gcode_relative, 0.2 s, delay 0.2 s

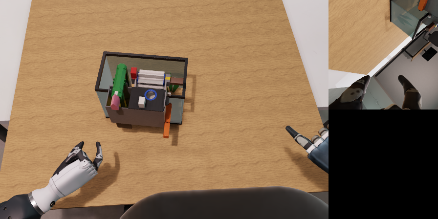R 348 -262 274, 80 25 -54, 20 74 64, 44, tips 11 88 175, 12 147 182, -3 97 122, -22 100 124, -41 101 123. L 383 204 180, 98 -12 -16, -11 -99 4, 30, tips -10 96 175, -10 143 186, 4 98 123, 23 100 124, 41 103 123. Camera 109 34 886, 45 -2 -89, -5 -100 0

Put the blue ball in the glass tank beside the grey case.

T1 G91 G1 X0.0 Y0.0 Z0.0 A0.0 B0.0 C0.0 S48.8
T2 G91 G1 X-11.9 Y17.9 Z-20.1 A0.9 B5.1 C1.0 S35.5
